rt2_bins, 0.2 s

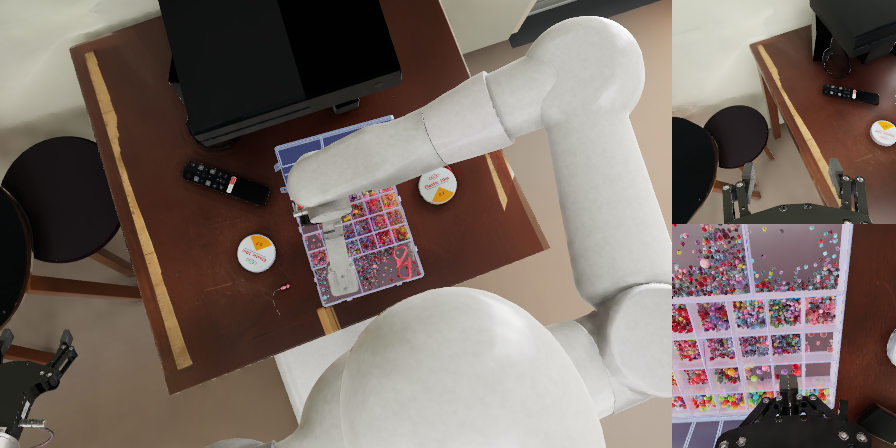R 313 11 37, 0 0 -100, 8 100 0, 0. L 256 433 284, 75 -30 -59, -37 -93 -1, 71. Camera 132 61 1108, 15 -6 -99, -36 -93 0

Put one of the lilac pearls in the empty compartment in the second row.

0 127 127 122 128 128 128 255 128 128 128 128 128 128 0
